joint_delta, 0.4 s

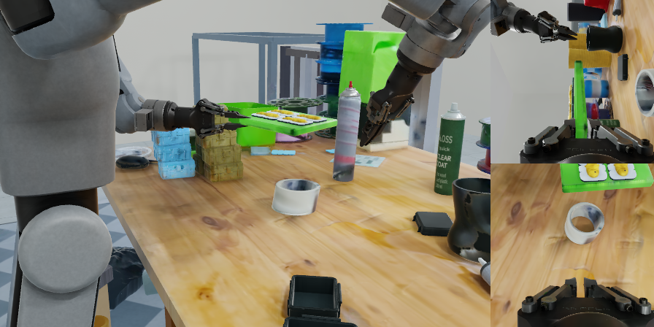R joints -128 -51 83 68 56 4 -74, 542 -162 195, -14 49 -86, 96 27 0, 10. L joints 137 15 -53 -127 17 20 -46, 427 128 193, 80 -60 -3, -2 2 -100, 16. Camera -40 -910 413, 39 88 -27, 91 -41 -1

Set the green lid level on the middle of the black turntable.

R500500500500500500500499 L385319522454590428639484
